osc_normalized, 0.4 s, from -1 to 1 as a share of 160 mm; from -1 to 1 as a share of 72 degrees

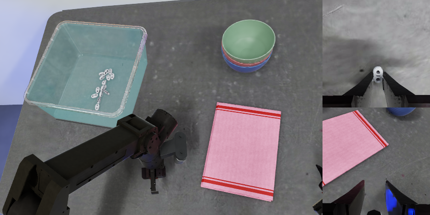R 231 -240 149, 70 31 -65, 59 -76 26, 25. L 255 152 13, -1 1 -100, -99 -12 1, 11. Camera 2 -7 844, 47 17 -87, 7 -99 -15

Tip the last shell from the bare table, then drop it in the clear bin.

[0.000, 0.000, 0.000, 0.000, 0.000, 0.000, 0.42, 0.050, -0.130, 0.167, -0.125, -0.062, 0.054, 1.00]
